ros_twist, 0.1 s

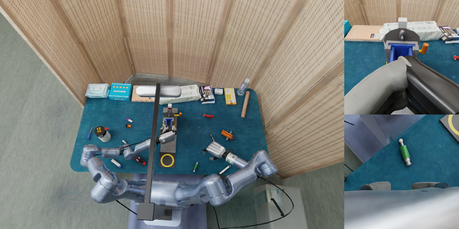R 256 -265 95, -26 36 -90, 64 76 12, 32, tips -10 100 121, -23 124 146, -29 85 92, -45 83 82, -60 78 70. L 407 -1 192, 87 0 -49, 2 -100 3, 54, tips -1 87 124, 15 131 146, 19 65 66, 34 65 59, 50 71 53. Camera -83 -48 1322, 46 2 -89, 5 -100 0

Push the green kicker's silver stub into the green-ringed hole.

right_twist: {linear: {x: -0.047, y: 0.097, z: -0.067}, angular: {x: -0.11, y: 0.22, z: 0.55}}
right_gripper: {position: 0.031}
right_thumb: {thumb_x: 0.000, thumb_y: 0.000, thumb_z: 0.000}
right_index: {index_x: 0.000, index_y: 0.000, index_z: 0.000}
right_middle: {middle_x: 0.000, middle_y: 0.000, middle_z: 0.000}
right_ring: {ring_x: 0.000, ring_y: 0.000, ring_z: 0.000}
right_little: {little_x: 0.000, little_y: 0.000, little_z: 0.000}
left_twist: {linear: {x: 0.000, y: 0.000, z: 0.000}, angular: {x: 0.00, y: 0.00, z: 0.00}}
left_gripper: {position: 0.061}
left_thumb: {thumb_x: 0.000, thumb_y: 0.000, thumb_z: 0.000}
left_index: {index_x: 0.000, index_y: 0.000, index_z: 0.000}
left_middle: {middle_x: 0.000, middle_y: 0.000, middle_z: 0.000}
left_ring: {ring_x: 0.000, ring_y: 0.000, ring_z: 0.000}
left_little: {little_x: 0.000, little_y: 0.000, little_z: 0.000}
